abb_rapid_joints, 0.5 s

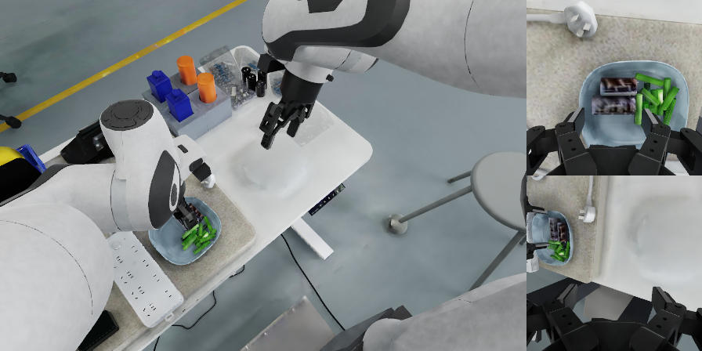R joints -12 -3 -2 -130 25 114 -83, 466 -286 201, -8 42 -91, 16 -89 -42, 85. L joints -19 15 -11 -123 5 138 4, 492 -33 104, 0 0 -100, -99 -13 0, 65. Camera 143 0 781, 40 -30 -86, -59 -80 1
T_ROB_R: MoveAbsJ [-12.4,-2.5,-2.0,-130.1,24.8,114.1,-82.7], vmax, fine, tool0;
T_ROB_R: g_MoveTo 84.9;
T_ROB_L: MoveAbsJ [-18.8,15.3,-11.0,-123.2,4.8,138.2,4.2], vmax, fine, tool0;
T_ROB_L: g_MoveTo 65.5;

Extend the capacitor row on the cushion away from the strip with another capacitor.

T_ROB_R: g_MoveTo 85.0;
T_ROB_L: MoveAbsJ [-18.8,17.0,-11.0,-123.3,4.4,139.9,4.1], vmax, fine, tool0;
T_ROB_L: g_MoveTo 65.3;
